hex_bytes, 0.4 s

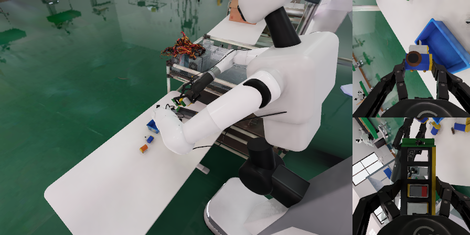R 46 718 855, -75 42 -52, 58 79 -20, 64. L -125 859 871, -14 70 70, 5 71 -70, 48. Camera 997, 0 71 70, 100 0 0

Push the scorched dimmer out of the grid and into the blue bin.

7F07F278080D8127D780C80F7E993D6F27F8961ABB
